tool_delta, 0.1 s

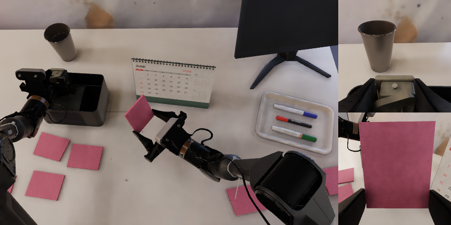R -79 716 322, -79 16 59, 60 0 80, 75. L -369 732 502, 9 33 94, 100 -1 -9, 47. Camera 849, -2 90 44, 100 2 0

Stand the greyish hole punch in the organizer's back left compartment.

R500500500500500500489 L497499500500501500489
